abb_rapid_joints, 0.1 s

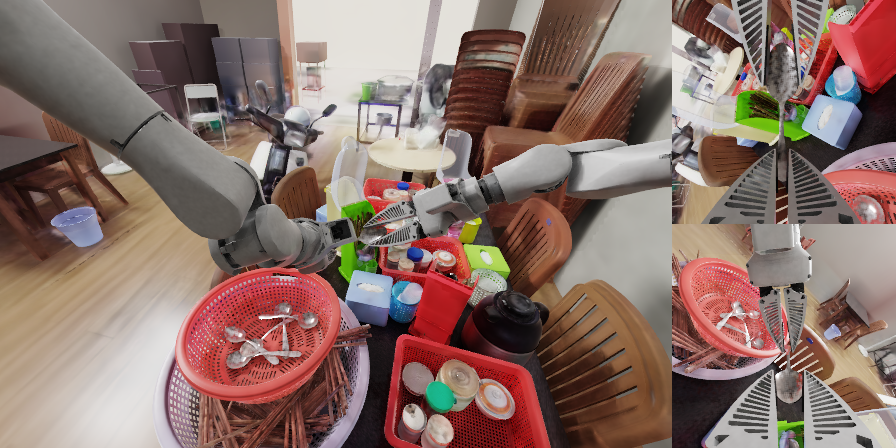R joints 67 -58 -143 -95 37 33 28, 550 -58 360, 19 79 -58, 77 25 59, 35. L joints -81 28 147 -137 -94 20 45, 549 41 317, 71 -25 -66, -70 -29 -65, 12. Base. Camera 53 25 746, 81 1 -58, 1 -100 1
T_ROB_R: MoveAbsJ [67.1,-58.5,-143.2,-94.6,36.6,33.1,28.0], vmax, fine, tool0;
T_ROB_R: g_MoveTo 34.7;
T_ROB_L: MoveAbsJ [-80.6,28.4,147.4,-137.2,-93.8,19.9,45.1], vmax, fine, tool0;
T_ROB_L: g_MoveTo 12.3;
Set_base [0.0,0.0,0.0];

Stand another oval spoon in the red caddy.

T_ROB_R: MoveAbsJ [67.4,-58.5,-143.4,-94.7,36.5,33.0,28.2], vmax, fine, tool0;
T_ROB_R: g_MoveTo 0.0;
T_ROB_L: MoveAbsJ [-80.6,28.5,147.5,-137.2,-93.3,19.8,45.0], vmax, fine, tool0;
T_ROB_L: g_MoveTo 25.8;
Set_base [-0.1,-0.3,0.0];
